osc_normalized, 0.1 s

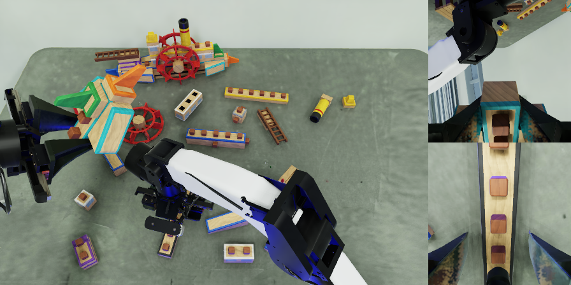R 281 78 17, 1 -1 -100, 24 97 0, 57. L 251 165 366, 48 -76 -44, 87 48 12, 31. Camera -7 -8 715, 57 0 -82, 1 -100 0

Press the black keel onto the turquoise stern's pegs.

[0.014, -0.034, 0.115, 0.036, -0.005, -0.087, -0.31, 0.000, 0.000, 0.000, 0.000, 0.000, 0.000, 1.00]
